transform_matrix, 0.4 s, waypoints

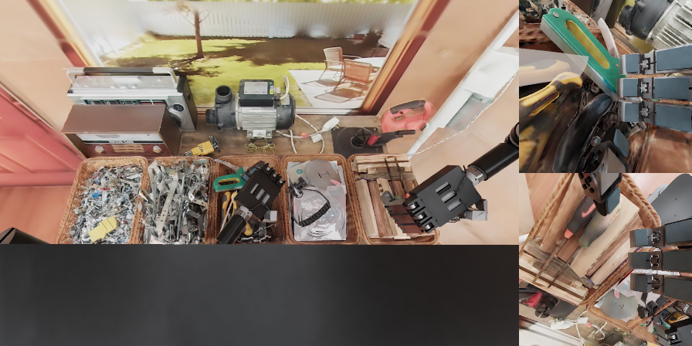R 274 -453 169, 42 -7 -90, -6 -100 5, 44, tips -113 -63 132, -110 -112 131, -86 -132 133, -63 -152 126. L 391 -3 30, 31 39 -87, 94 0 34, 18, tips -113 75 123, -93 92 122, -70 111 123, -48 131 116. Base. Head 0 63. Camera 42 0 864, 45 -1 -89, 0 -100 1
right matrix: 0.904 -0.059 0.423 0.274 -0.031 -0.997 -0.073 -0.453 0.426 0.053 -0.903 0.169; gripper: 0.044; thumb: -0.113 -0.063 0.132; index: -0.110 -0.112 0.131; middle: -0.086 -0.132 0.133; ring: -0.063 -0.152 0.126
left matrix: -0.130 0.941 0.313 0.391 0.921 -0.003 0.390 -0.003 0.368 0.339 -0.866 0.030; gripper: 0.018; thumb: -0.113 0.075 0.123; index: -0.093 0.092 0.122; middle: -0.070 0.111 0.123; ring: -0.048 0.131 0.116
base: 0.000 0.000 0.000
head: 0.001 1.100

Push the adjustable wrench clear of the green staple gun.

right matrix: 0.904 -0.057 0.423 0.274 -0.029 -0.997 -0.073 -0.453 0.426 0.053 -0.903 0.169; thumb: -0.113 -0.064 0.132
left matrix: -0.120 0.939 0.321 0.390 0.915 -0.020 0.402 0.004 0.384 0.342 -0.857 0.029; index: -0.092 0.091 0.122; middle: -0.069 0.111 0.123; ring: -0.047 0.130 0.116
base: 0.000 0.000 -0.001
